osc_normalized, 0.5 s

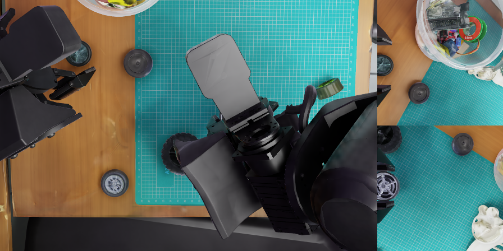R 387 -68 56, 16 8 -98, 50 -87 1, 39. L 466 140 44, 25 -43 -87, -87 -50 0, 55. Camera 453 6 712, -12 -2 -99, 1 -100 2

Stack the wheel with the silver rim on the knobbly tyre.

[-0.178, 0.221, -0.014, 0.001, 0.001, 0.001, 0.49, 0.000, 0.000, 0.000, 0.000, 0.000, 0.000, -0.03]
